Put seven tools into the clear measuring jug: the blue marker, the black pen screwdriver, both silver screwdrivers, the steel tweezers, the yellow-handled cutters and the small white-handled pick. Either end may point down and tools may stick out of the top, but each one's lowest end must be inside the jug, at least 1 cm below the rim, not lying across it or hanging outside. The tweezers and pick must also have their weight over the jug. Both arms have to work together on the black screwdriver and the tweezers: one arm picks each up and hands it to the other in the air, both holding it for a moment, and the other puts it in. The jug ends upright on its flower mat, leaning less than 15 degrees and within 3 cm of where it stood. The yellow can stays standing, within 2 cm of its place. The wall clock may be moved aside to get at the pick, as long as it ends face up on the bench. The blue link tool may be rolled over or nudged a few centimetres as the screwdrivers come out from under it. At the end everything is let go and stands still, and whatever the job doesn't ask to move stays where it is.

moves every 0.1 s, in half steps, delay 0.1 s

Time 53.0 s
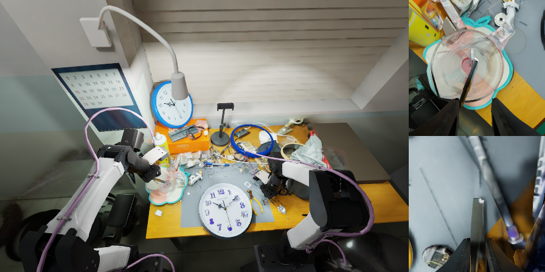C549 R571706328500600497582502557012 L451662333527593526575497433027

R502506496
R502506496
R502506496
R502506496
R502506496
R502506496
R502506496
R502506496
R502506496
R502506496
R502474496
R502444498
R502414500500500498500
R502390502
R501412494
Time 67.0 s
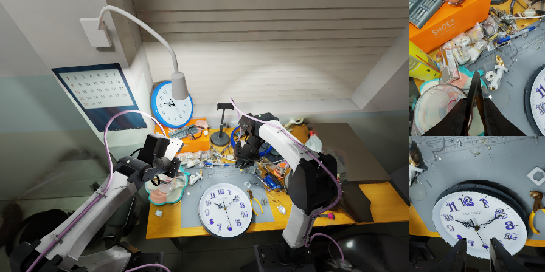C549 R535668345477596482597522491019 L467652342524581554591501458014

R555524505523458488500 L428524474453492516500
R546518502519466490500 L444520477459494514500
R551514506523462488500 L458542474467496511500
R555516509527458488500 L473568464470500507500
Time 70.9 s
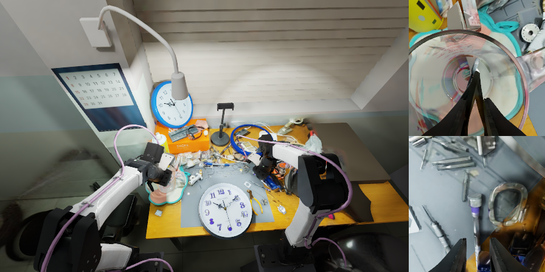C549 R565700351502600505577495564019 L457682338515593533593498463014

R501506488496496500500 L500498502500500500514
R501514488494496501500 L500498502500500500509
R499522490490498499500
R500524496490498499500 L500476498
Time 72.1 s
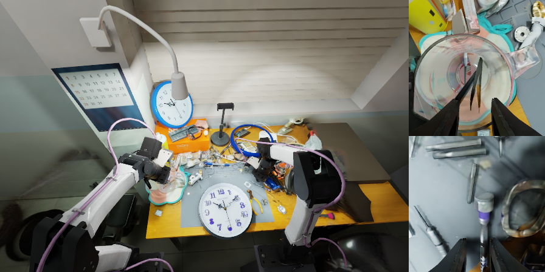C549 R566706348503600498575499566019 L456672337515593533593498463027

R499504508 L498474496
R499506508 L498476496
R499508506 L498476496
R497508506 L498480498
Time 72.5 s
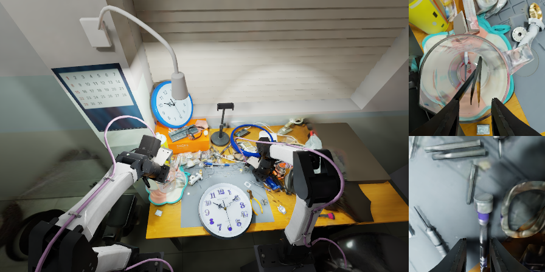C549 R566706348503600497575500566019 L456669336515593533593498463027

R499508506 L498486500
R499508506 L498490502
R499508506 L498492502
R497508506 L498492502
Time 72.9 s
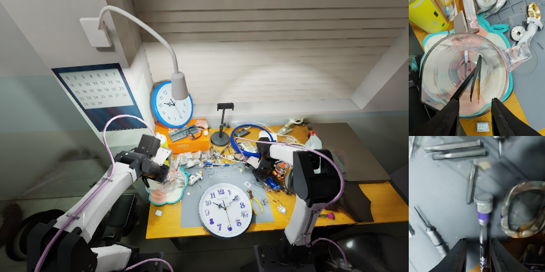C549 R566706348503600497575500566019 L456669336515593533593498463027

R499506506 L498490504
R498506504 L498490504
R498506504 L498492504
R498506504
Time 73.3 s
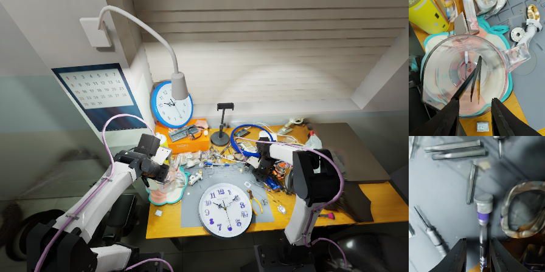C549 R566706348503600497575500566018 L456668336515593533593498463027

R498506504
R498508504
R498506504
R498506504
R498508504500500500495
R498508504500500500495
R496506502500500502493
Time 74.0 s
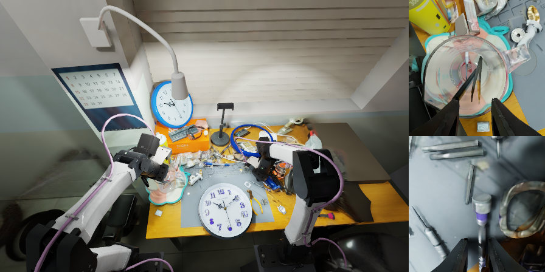C549 R566706349504600497575499566014 L456668336515593533593498463027

R496506500500500502494
R494506501498500504495
R494506499498500504495
R492506497498500504495
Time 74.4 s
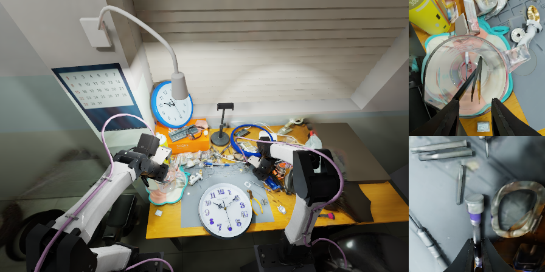C549 R567706350504600498576498565004 L456668336515593533593498463027

R492506497
R492506495
R492506495
R478504504498504504506
R467500515498510504500
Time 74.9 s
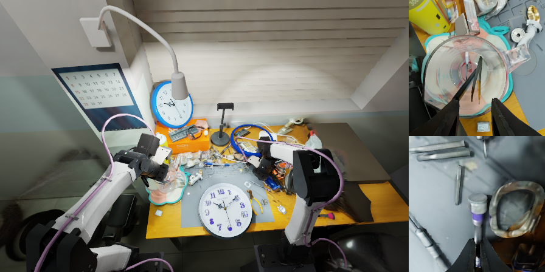C549 R567706350504600498576498565003 L456668336515593533593498463027

R462478519500512504500
R458458522500512504500
R467422515502510504500
R478390506500508504500
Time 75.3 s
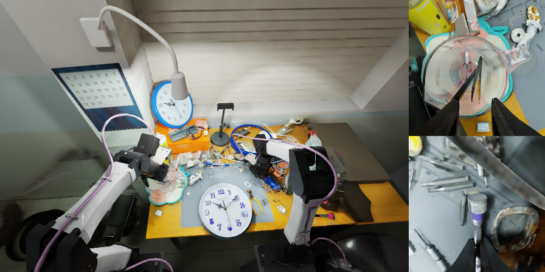C549 R562703354504600498578498562004 L456668336515593533593498463027

R489406493498508502500
R492428483498506502500
R494450478
R494460482
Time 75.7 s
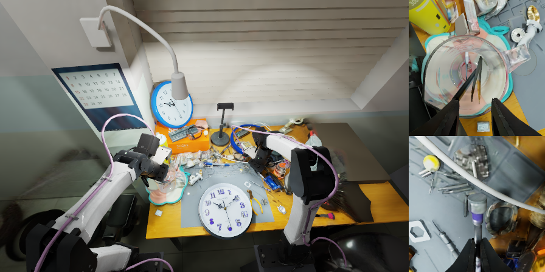C549 R562697355504600496580499561004 L456668336515593533593498463027

R493460489
R491460493
R492464495
R494474499
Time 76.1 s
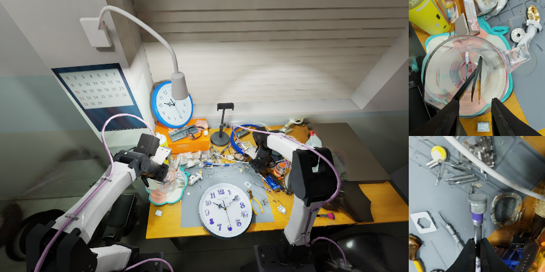C549 R561693354503600497580499560004 L456668336515593533593498463027

R498488502
hold
hold
hold
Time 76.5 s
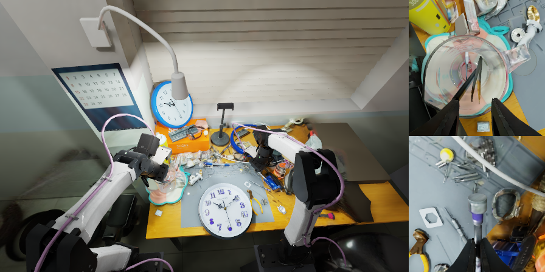C549 R561691354503600498580499560004 L456668336515593533593498463027

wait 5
R481480494494512504500
R461458487489524507500
R458456483487526507500
R449452472481532510500
R450454458475538510500
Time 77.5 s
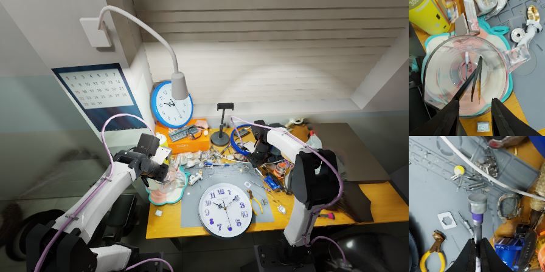C549 R555683355498600497586503551004 L456668336515593533593498463027

R459462461477534508500
R450462460475538508500
R444462457471544509500
R457476464474536506500
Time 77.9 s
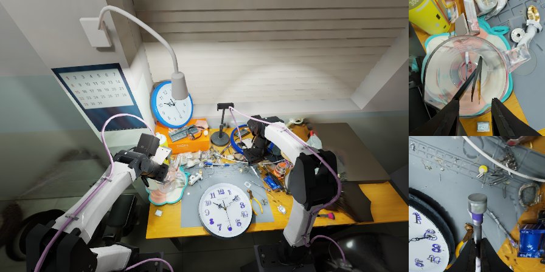C549 R547674353492599491593511535004 L456668336515593533593498463027

R453480462473538508500 L523488490514506495500
R448484458469542509500 L546476478525510492500
R436480461467548511500 L564468468535516487500
R426480462469552513500 L572466468539516485500
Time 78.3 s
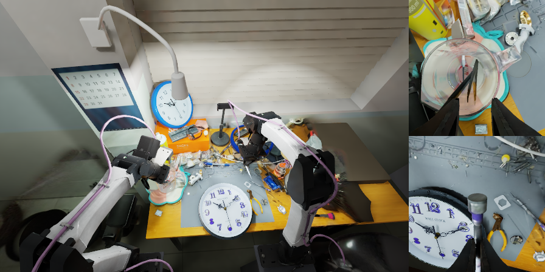C549 R539669350484598485597518516004 L461664333521589541590499457027

R426486460467554513500 L568472476541514484500
R428490460467554513500 L569476482541512484500
R427488464467556513500 L569478484541510484500
R425488468469556513500 L569476486543508484500
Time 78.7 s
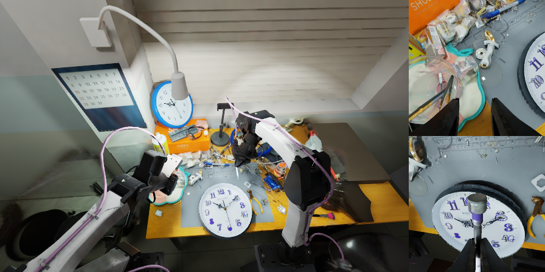C549 R528666346473594478596525489004 L472660326533577554584501446027

R425488470471556513500 L569476486545508482500
R424490474473556514500 L567476488545508482500
R446494483481540510500 L542480500533500485500
R452492482483538510500 L541478505533500485500
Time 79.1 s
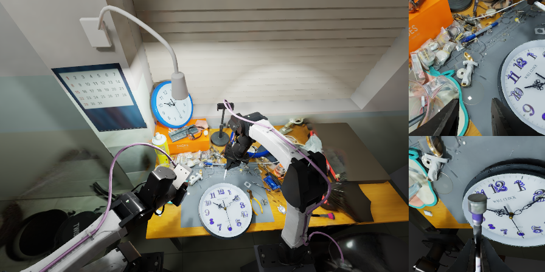C549 R518665342462589474589527463004 L483658321544564563578507438027

R454488484487536511500 L538480503531500485500
R454488482487534511500 L542486494531502485500
R465488485491524509500 L528486498523500488500
R471490490493522507500 L522482502521498488500
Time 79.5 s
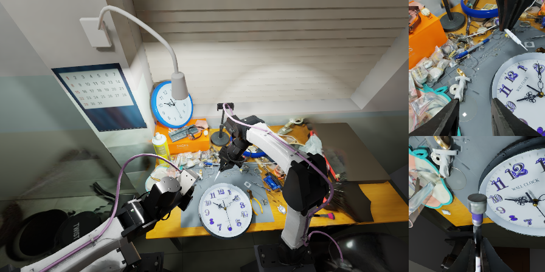C549 R512663341455586475581527448004 L489657319549555568576511436027

R475494490493520507500 L520482502521498488500
R477496488493518507500 L522490498519500490500
R477494488495516506500 L520494496517500492500
R477494490497514506500 L518492498515500493500
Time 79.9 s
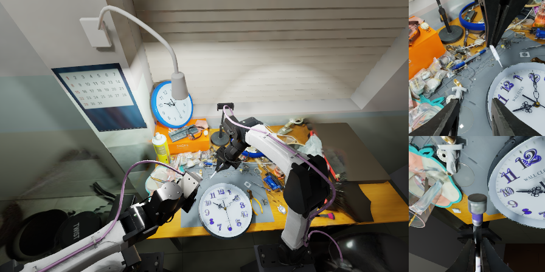C549 R509663340451584476575527440004 L492656319552548571576512436027

R479494490496514504500 L518492498515500493500
R479494490496512504500 L518494498515500493500
R483494491496510504500 L514498499514500495500
R489496493498506504500 L508500499510498497500
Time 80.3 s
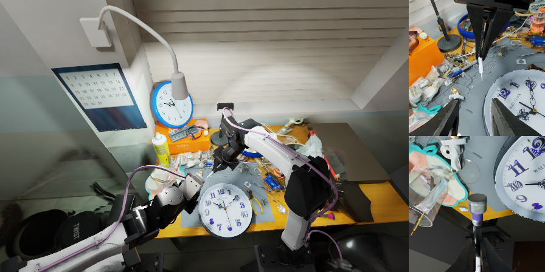C549 R506662339449583478571526435004 L495655318555542572575513435027

R496498494 L504500502508498497500
R497498492 L502504502506498499500
R499498492 L500506502
R499498492 L500508502
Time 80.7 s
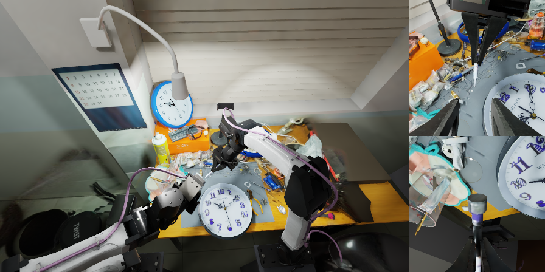C549 R506662339448583478570526433004 L495654318555540573576514436027

R497498494 L502508500
R498500496
hold
hold
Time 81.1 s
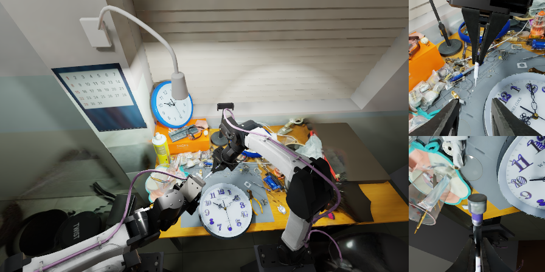C549 R506662338447582478570527434004 L495655318554539574576515437027

hold
hold
hold
L512514519
L523522534498500498500
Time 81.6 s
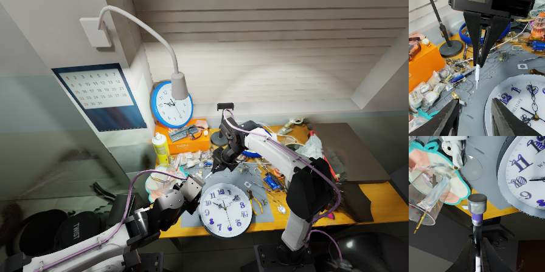C549 R506662339447582478570527434004 L496655318554539575576515437027

L527520538
L525512536
L525494530503504492500
L525488530503502492500
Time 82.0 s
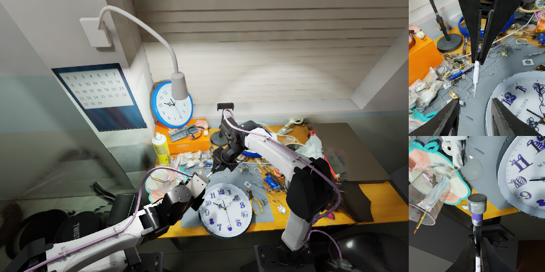C549 R506662339447582478570527434004 L499661324552542574576516437027

L524488526503502492500
L522482524503502492500
L520474524505502492500
L520472524505502492500
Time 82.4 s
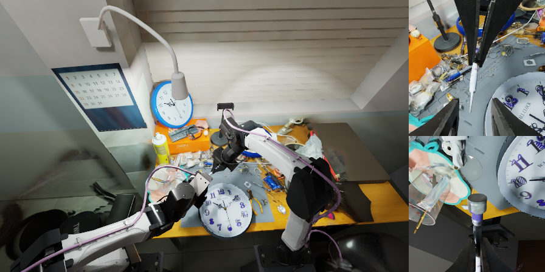C549 R506662338447582478570527434004 L501664326552543574576516437027

L520474524505502492500
L520476522503502492500
L516476519503502492500
L513472513503502492500
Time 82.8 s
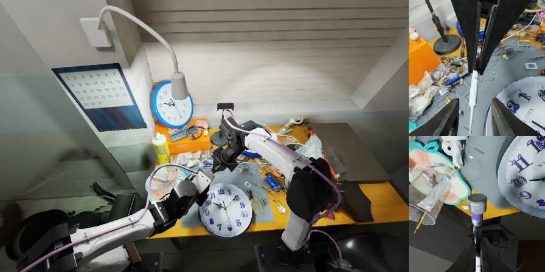C549 R506662338447582478570527434004 L502665328553542574576516437027

L509472511503502492500
L509474509503502494500
L509474509503502494500
L507476509503502494500
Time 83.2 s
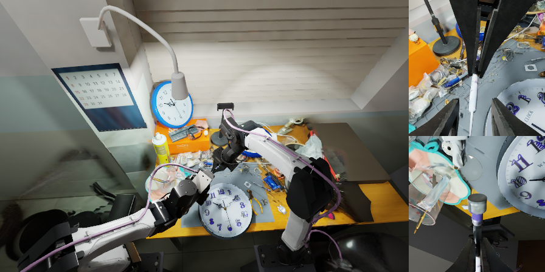C549 R506662338447582478570527434004 L503664329553541574576515437027

L507478509
L504488506
L502494502
hold
